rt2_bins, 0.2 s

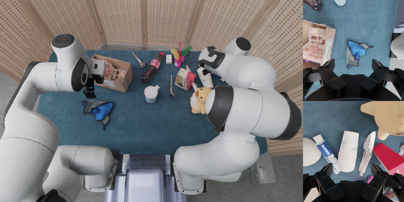R 525 -375 155, 16 8 -98, -42 91 1, 85. L 329 244 311, -2 -1 -100, -100 0 2, 85. Camera -15 -27 1081, 35 0 -94, 3 -100 1

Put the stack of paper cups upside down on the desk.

0 133 127 120 128 127 119 0 128 128 128 128 128 128 0
